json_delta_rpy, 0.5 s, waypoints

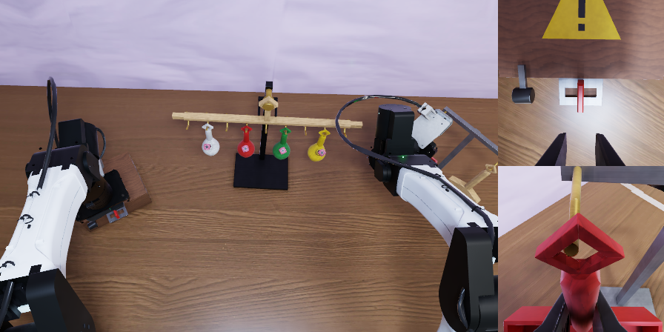R 516 -338 168, 56 -71 -43, -77 -64 5, 14. L 351 344 130, 14 8 -99, 51 -86 0, 22. Camera 66 59 849, 47 -1 -88, 1 -100 2

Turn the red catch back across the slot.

{"right": {"position": {"x": 9.8, "y": -6.2, "z": -8.0}, "rotation": {"roll": 0.0, "pitch": -0.7, "yaw": -0.9}, "grip": 0.00}, "left": {"rotation": {"roll": -0.1, "pitch": 0.1, "yaw": -0.1}, "grip": 0.23}}
